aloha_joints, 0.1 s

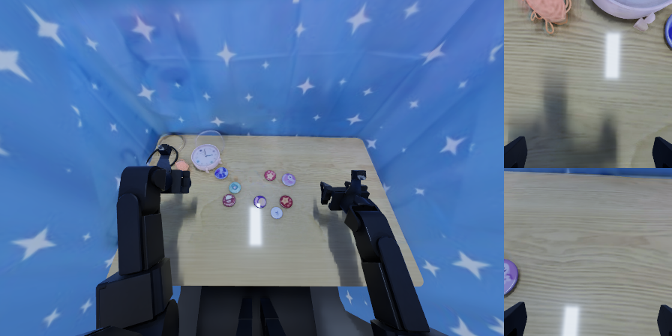R joints 22 8 -6 -111 -10 4 33, 439 -261 112, 84 1 -54, 1 -100 0, 82. L joints -4 -4 13 112 9 -10 -89, 444 273 121, 36 0 -93, 0 -100 0, 80. Torso joints 32. Base. Camera 218 27 612, 50 -1 -87, -1 -100 1
[-0.064, -0.076, 0.225, 1.954, 0.160, -0.176, -1.550, 0.80, 0.380, 0.139, -0.110, -1.942, -0.168, 0.062, 0.570, 0.82, 0.032, 0.000, 0.000, 0.000]

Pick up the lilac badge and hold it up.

[-0.067, -0.077, 0.229, 1.954, 0.243, -0.160, -1.500, 0.80, 0.346, 0.107, -0.062, -1.942, -0.111, 0.041, 0.678, 0.82, 0.032, 0.000, 0.000, 0.000]
